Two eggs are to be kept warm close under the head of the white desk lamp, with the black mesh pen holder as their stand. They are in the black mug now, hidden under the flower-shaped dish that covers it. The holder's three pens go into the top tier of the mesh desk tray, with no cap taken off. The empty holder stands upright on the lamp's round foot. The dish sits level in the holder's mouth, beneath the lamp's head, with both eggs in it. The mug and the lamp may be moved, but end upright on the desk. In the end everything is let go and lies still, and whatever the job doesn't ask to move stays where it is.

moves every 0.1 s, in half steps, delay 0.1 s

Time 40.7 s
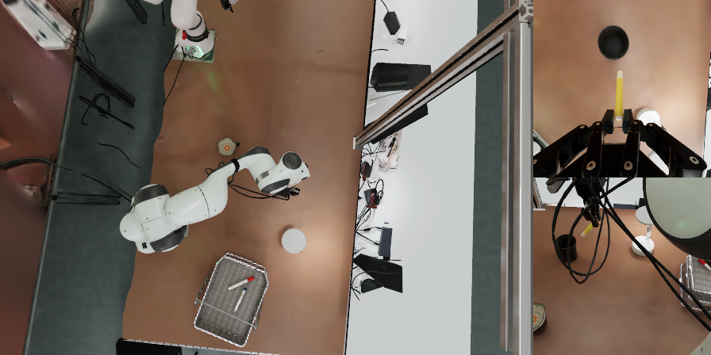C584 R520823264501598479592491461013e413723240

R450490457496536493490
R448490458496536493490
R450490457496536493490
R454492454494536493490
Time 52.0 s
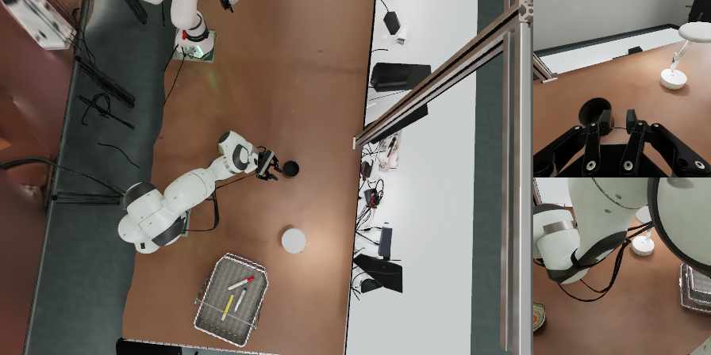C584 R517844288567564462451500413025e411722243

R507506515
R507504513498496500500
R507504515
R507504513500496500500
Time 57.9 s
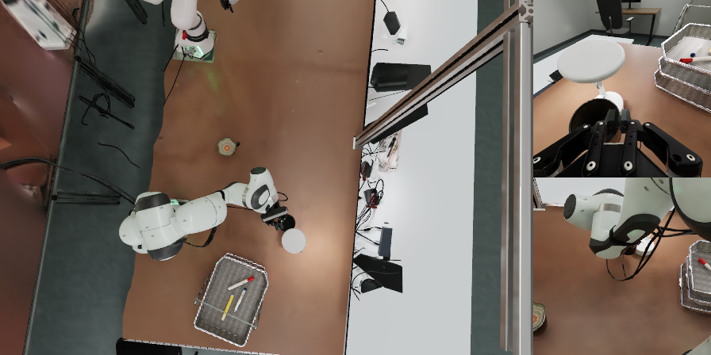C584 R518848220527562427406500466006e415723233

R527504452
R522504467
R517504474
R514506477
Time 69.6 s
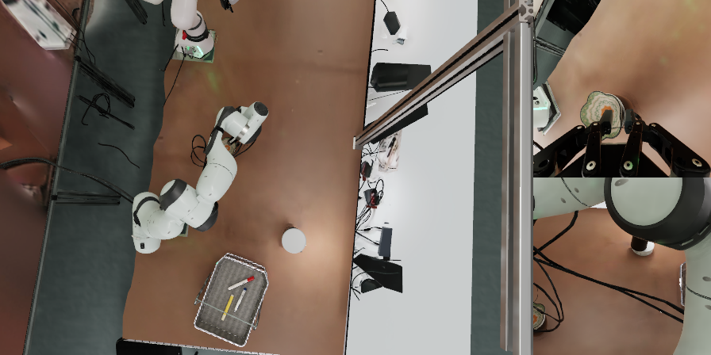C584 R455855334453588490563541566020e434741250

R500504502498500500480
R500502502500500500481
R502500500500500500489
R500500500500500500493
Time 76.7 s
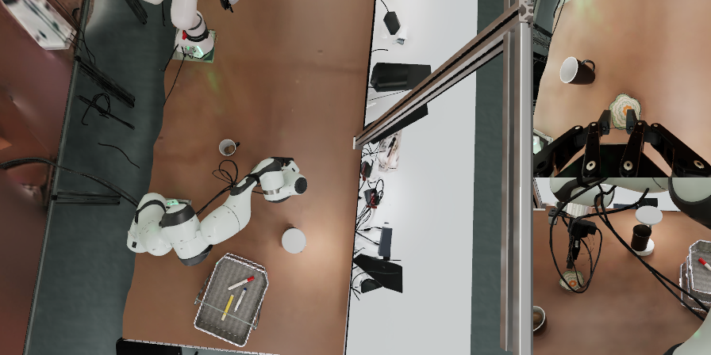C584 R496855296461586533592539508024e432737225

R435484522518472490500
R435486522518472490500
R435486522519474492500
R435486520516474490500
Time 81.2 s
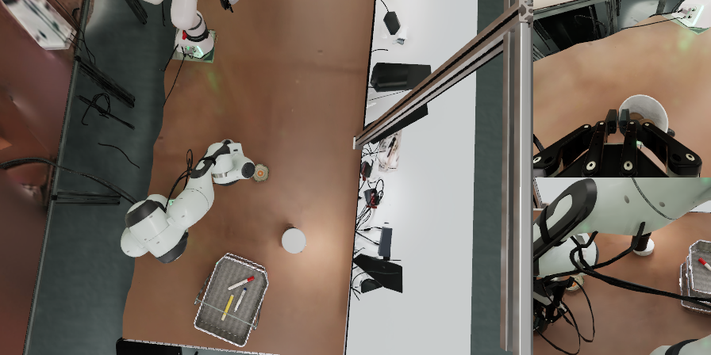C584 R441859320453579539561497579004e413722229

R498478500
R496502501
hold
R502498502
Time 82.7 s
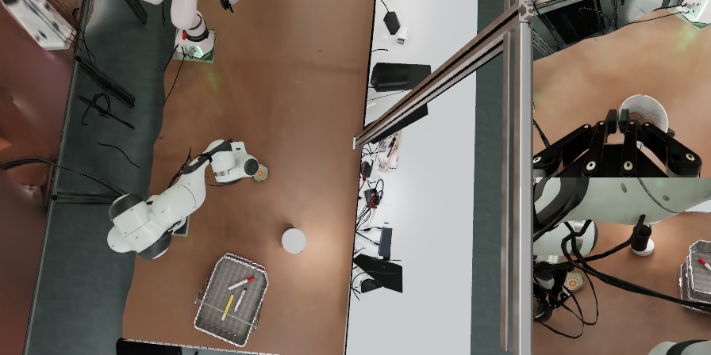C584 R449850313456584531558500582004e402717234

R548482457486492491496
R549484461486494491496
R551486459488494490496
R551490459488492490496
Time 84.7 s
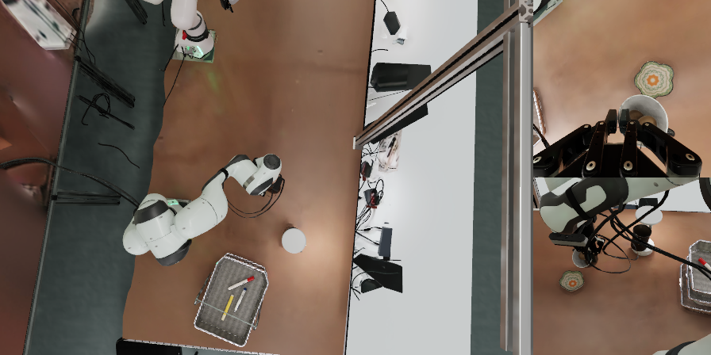C584 R499851271487597482541522588004e417725228

R517510492495496497496
R518510490
R515510493497498496496
R513506493
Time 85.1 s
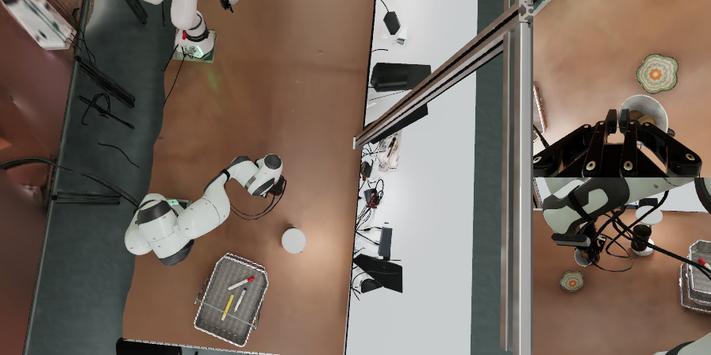C584 R502853269489597479540524588004e419726228

R513506493497498496496
R513508493497498496496
R512508498
R506506501
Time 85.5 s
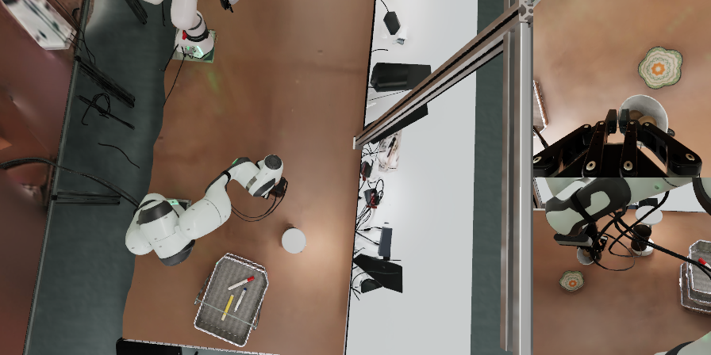C584 R504854267491597477540525588004e419726228

R504504501
R503504504
R503504504
R503502504
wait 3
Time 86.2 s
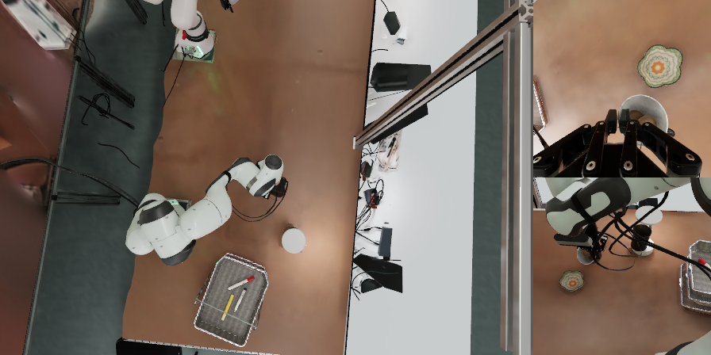C584 R504854267491597477540525588004e420727228

hold
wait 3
R491506508487500488496
R481510518475500477496
R471512528470498472496
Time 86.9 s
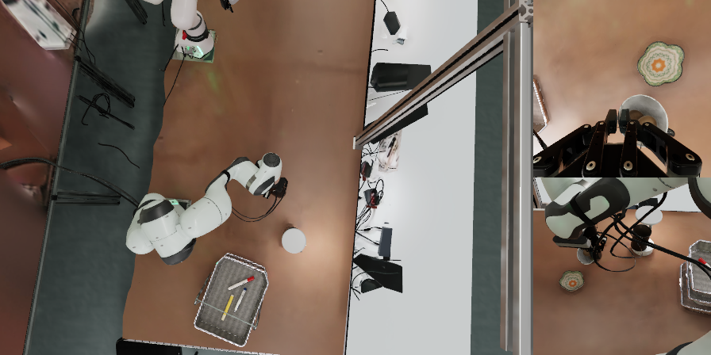C584 R504855268496596471541528587004e420727229

R474508524474498471496
R486508511474500473496
R480512514472500473496
R480510521472500473496
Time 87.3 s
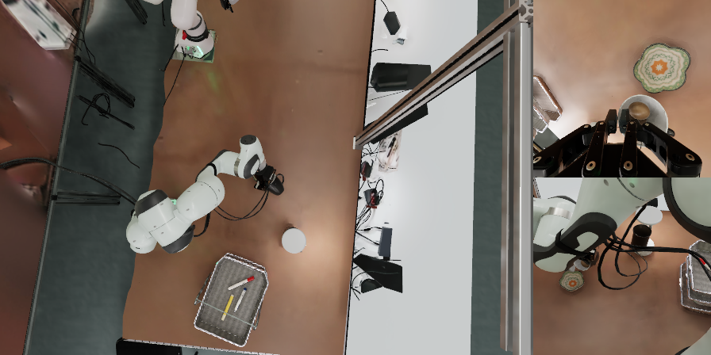C584 R499857273516587453547536581004e419726238

R482508520472500471496
R484506511474502475496
R488504511477502478496
R492500510479500480496
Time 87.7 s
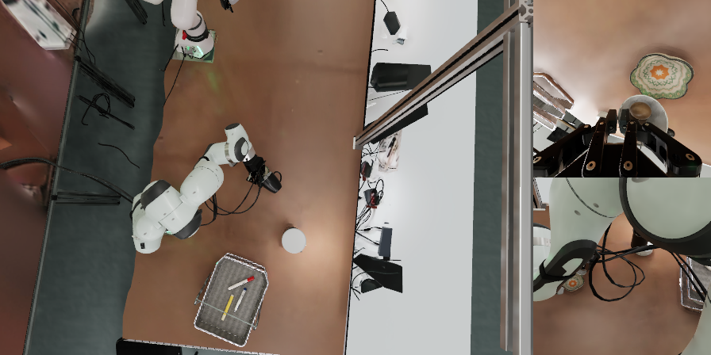C584 R495859278531572437555541573004e423730247

R491498508479500480496
R489502506482500483496
R493500506487500488496
R498498500490500490496
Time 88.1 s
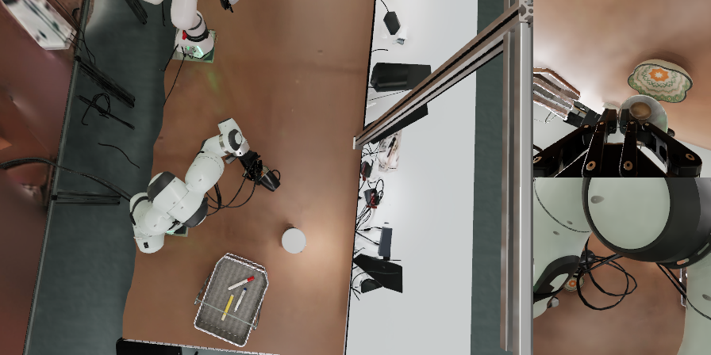C584 R493859280539559429560542568004e426736255

R498496500490500492496
R496498503490500492496
R496498503490502490496
R496496499490502490496
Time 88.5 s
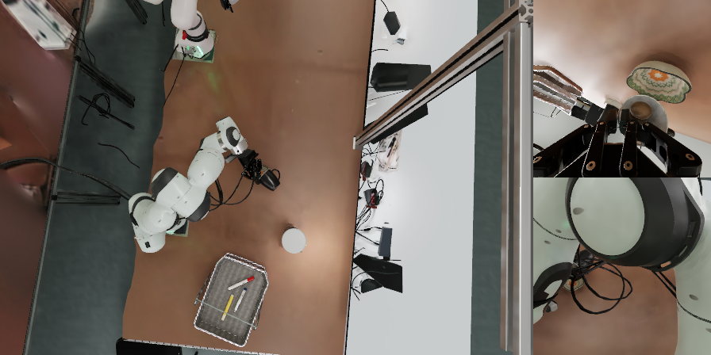C584 R492859281543551426563542566004e428739259

R494498501488500492496
R496496503490500492496
R496496503490500490496
R496498503490500492496
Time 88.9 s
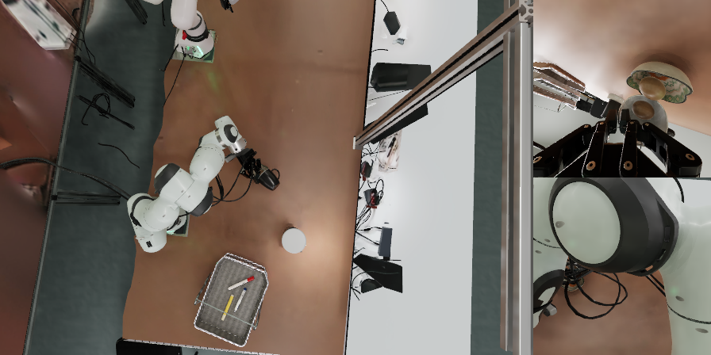C584 R491859282546543423566542563004e429742264

R494498501490500492496
R501498496490502492496
R506496491493500493496
R510498488495500497496
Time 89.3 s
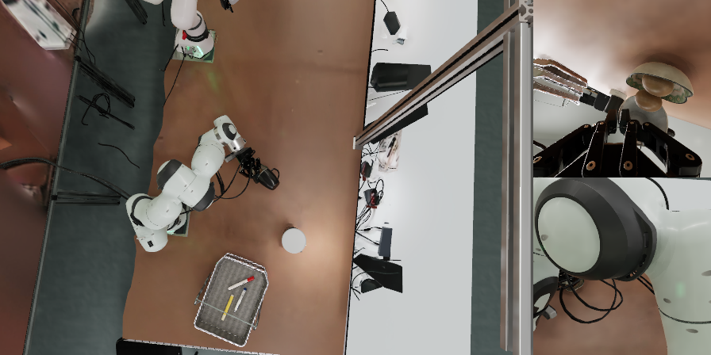C584 R491859282548536420568542560004e429746268

R508496488495500497496
R506496489
R503498493
hold
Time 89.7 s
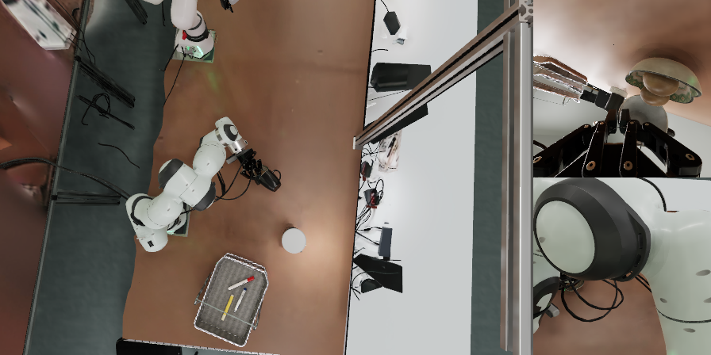C584 R493859280549533419569542559004e430747268

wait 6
R513494485503500504496
R527488472507500507496
R540476459518500517496
R542468459523500524496
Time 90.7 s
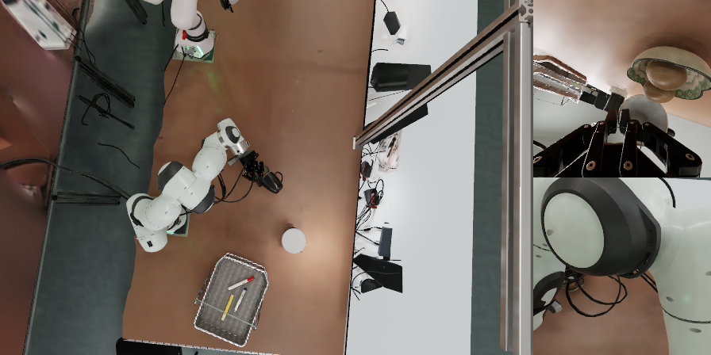C584 R496857276547537420567543560004e429743264

R532472477528504517496
R525482495528506508496
R514500509528512496496
R512500508528518488496
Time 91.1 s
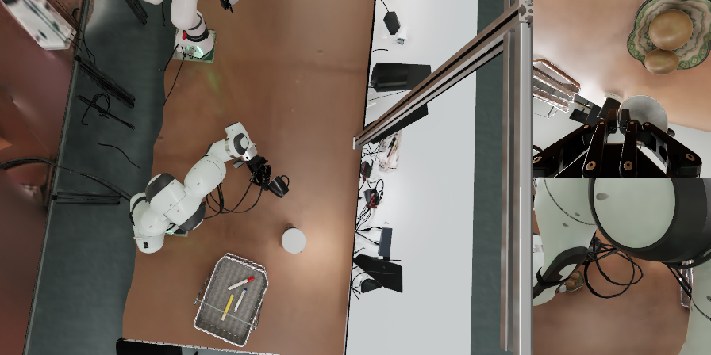C584 R503852272540556428566536566004e424733252

R510500508527520484496
R508500511527520484496
R508498511527520484496
R511500512529520484496
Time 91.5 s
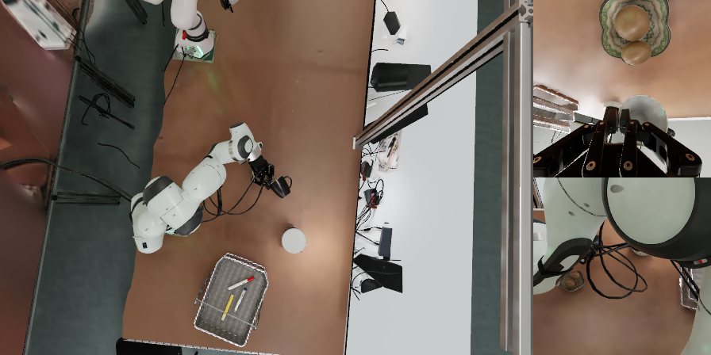C584 R506852274537566434579515560004e423731249

R511502514529518484496
R511502514529518484496
R509502514527520484496
R509502514527520484496
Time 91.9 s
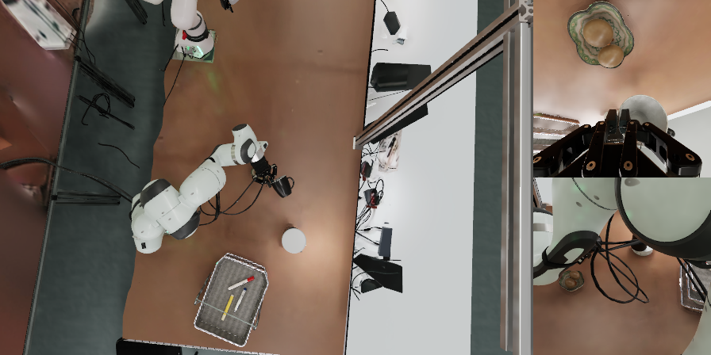C584 R508853277537574444587493548004e421729247

R511502514529520484496
R511500514529518484496
R511500512527518484496
R510502516527520484496
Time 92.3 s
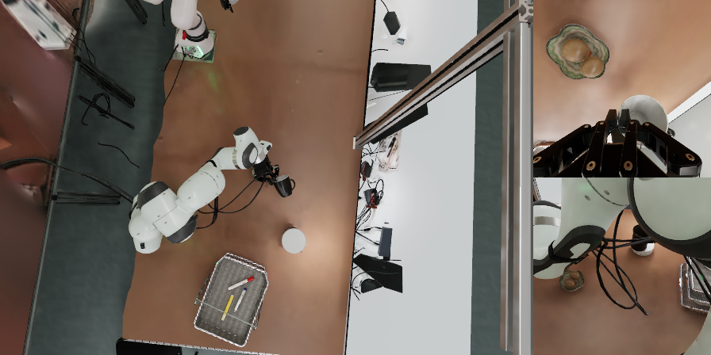C584 R510853280539580454591474531004e419727244

R511502516529520484496
R513500514529518484496
R513500512529518484496
R511500514527520484496
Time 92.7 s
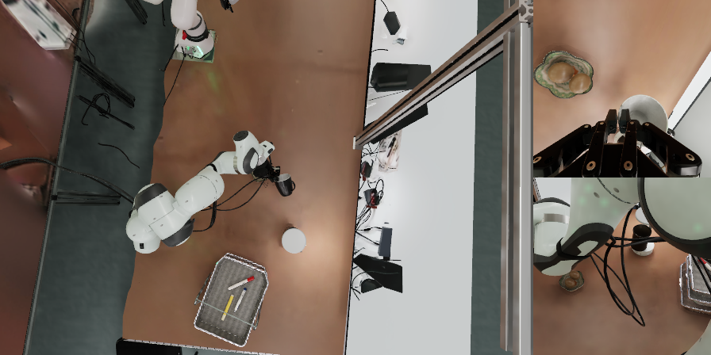C584 R513853283542584465590459510004e418726242

R513500516528520486496
R513500516528520488496
R513500514529522490496
R513500514529524492496
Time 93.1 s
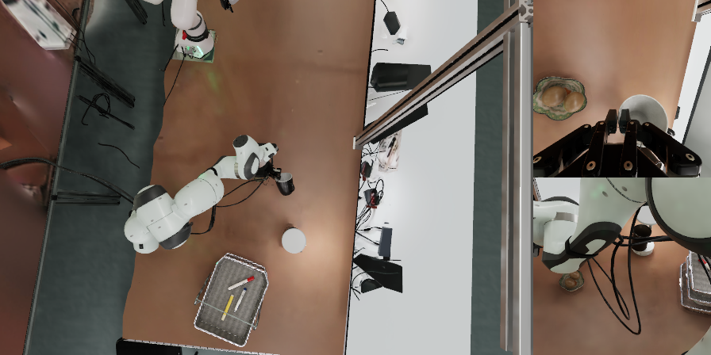C584 R515854286545585475586450487004e417725240

R511498516529524494496
R513498516527524494496
R513498514527524494496
R514500518529524492496
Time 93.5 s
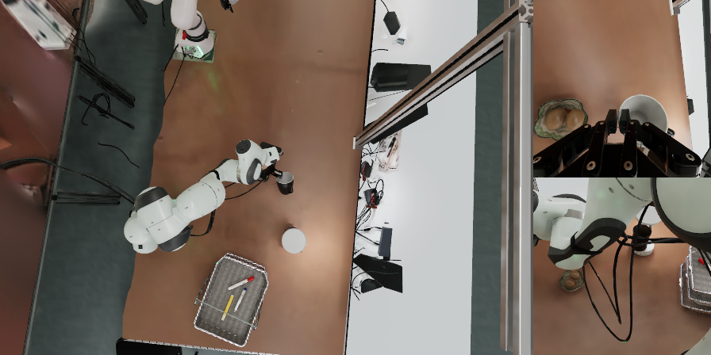C584 R517854289546588484579452461004e417725239

R514500518529524492496
R513502516529524494496
R516500517529524494496
R515500515529524494496
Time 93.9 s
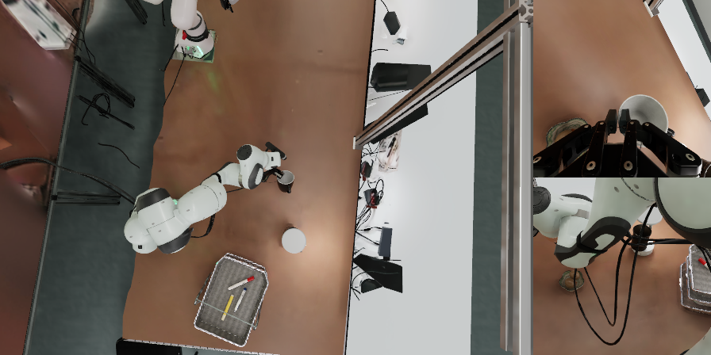C584 R520854292548588494567459438004e418725238

R513500516527524492496
R514500518529524492496
R514500518529524492496
R513500516529522492496
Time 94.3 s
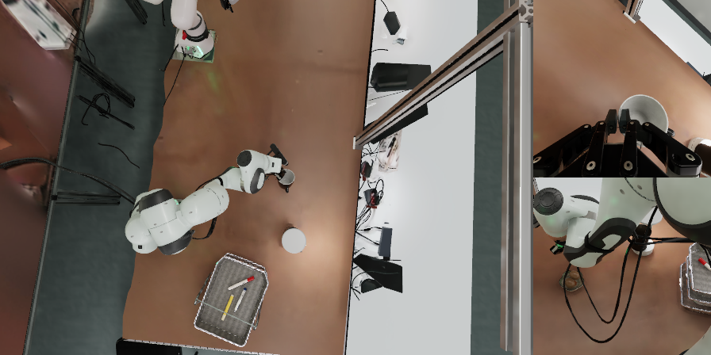C584 R522854295552586502551471419004e419726237

R513500516527522492496
R513500516529524492496
R513502514529524492496
R511504512529522492496
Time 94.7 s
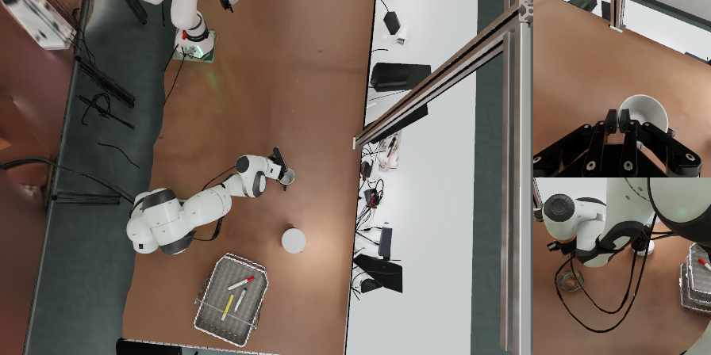C584 R525855298557582509534487407004e421727237

R508512511518512496496
R508518509506502499496
R508518509
R507514507
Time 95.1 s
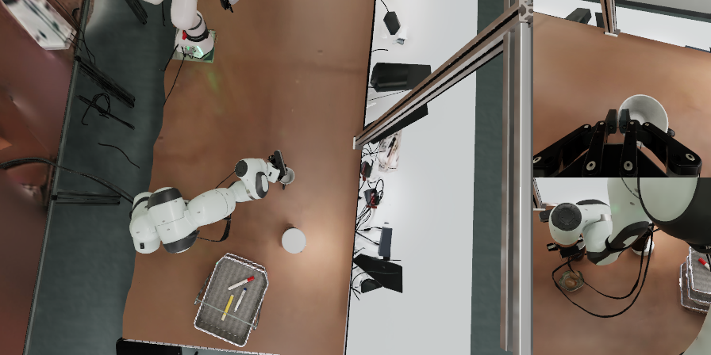C584 R526858299559580513527495404004e424729238

R505510505
R503506505
R503506504
R504508501
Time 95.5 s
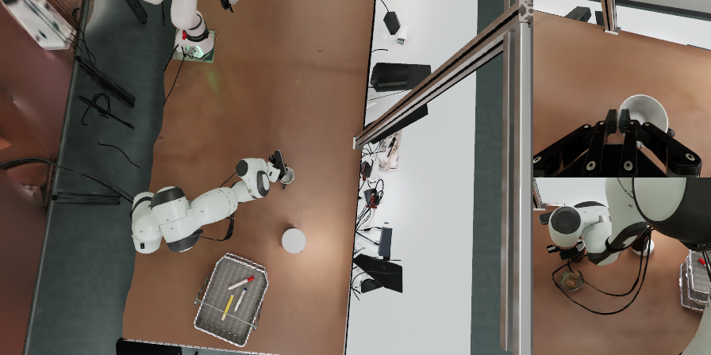C584 R526860300559580513527495404004e425731239

R502510502
R503506504
R501502504502500500514
R500502502500500500513
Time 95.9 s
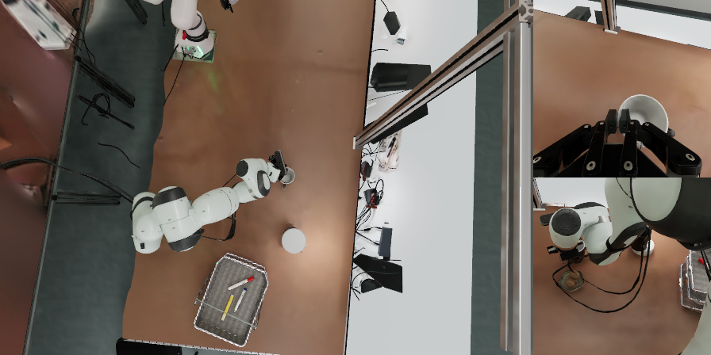C584 R526862300560579513527495404004e426732239

R500502502500500500512
R501502504502500500506
hold
hold
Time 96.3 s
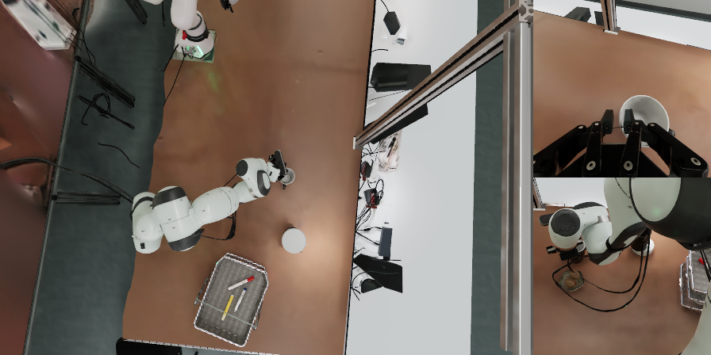C584 R527862300560579513527495404016e426732239

hold
R485454499
R474408495
R460408496495508497500
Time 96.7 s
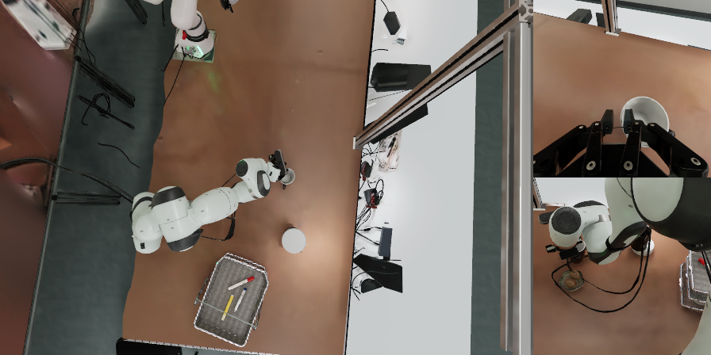C584 R526856301560579514527496404016e424730239

R453450502491514494500
R459504519487522488500
R469512519486528482500
R465518519483530479500
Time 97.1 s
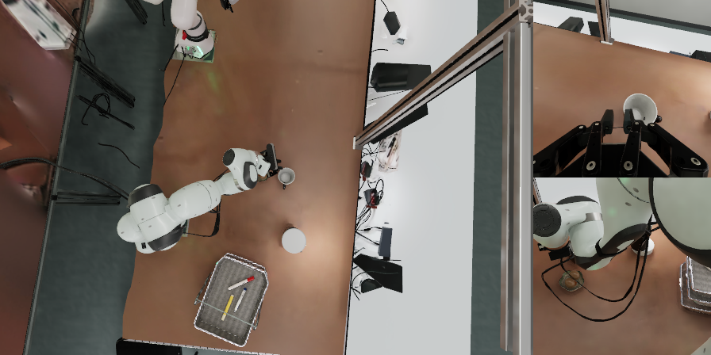C584 R518848302566575501514488402016e412722242

R462522522484530481500
R464526522484532481500
R466526521484532481500
R464522526484530481500
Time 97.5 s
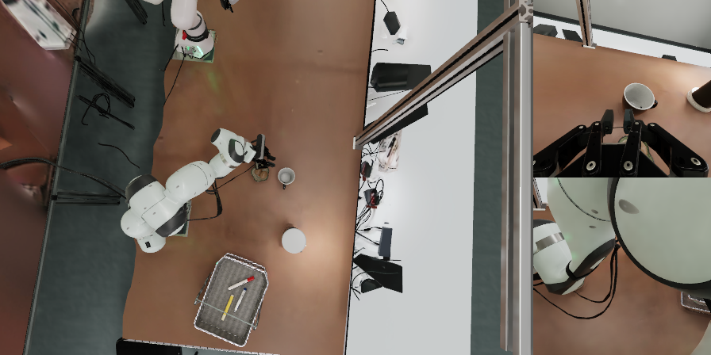C584 R510852306573564476489476403016e412725252

R464522526484530481500
R464522524484532481500
R466524523484532481500
R481512516491518488500
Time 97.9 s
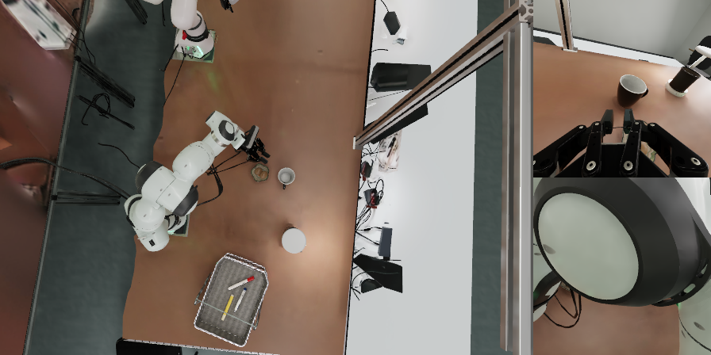C584 R501857311573549453465468412016e418734265

R484508513494514489500
R487506505494518489500
R477514515489520488500
R483512516493512493500
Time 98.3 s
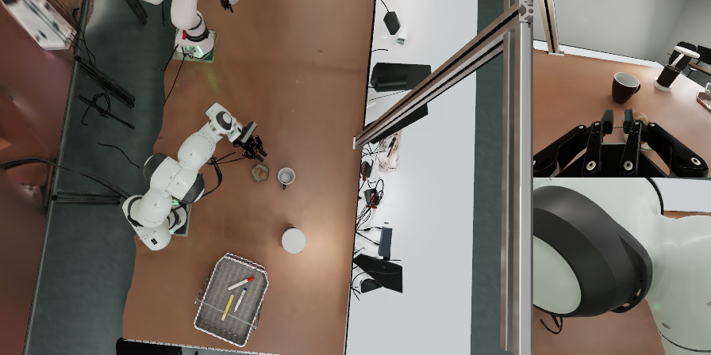C584 R497860314570540441451466420016e420742274

R493502506495510495500
R496500501497510495500
R489506508494510493500
R486508511494508493500
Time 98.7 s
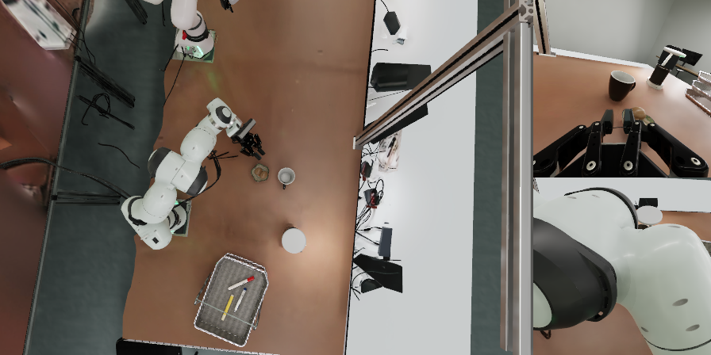C584 R494862315567535434444465425016e421749281

R491504506496508493500
R493502506497510495500
R491504506497508495500
R495502505497504496500
